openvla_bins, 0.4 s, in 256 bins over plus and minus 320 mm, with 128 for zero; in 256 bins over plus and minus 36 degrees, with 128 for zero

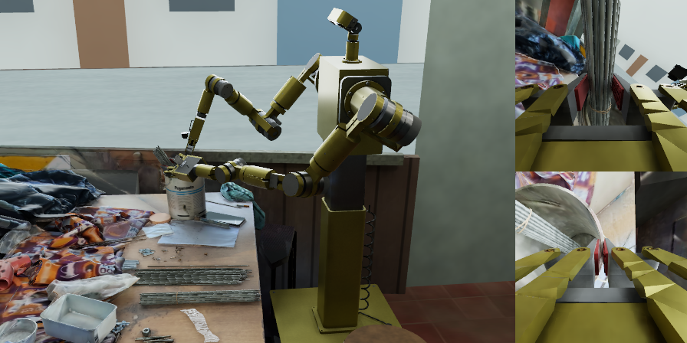R -298 -46 2236, -35 89 30, -2 -33 94, 5. L -351 -28 2102, -66 -11 74, 57 -72 39, 33. Camera 926, 0 -94 -34

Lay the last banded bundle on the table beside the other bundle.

128 128 128 128 128 128 0 127 118 121 128 129 126 1
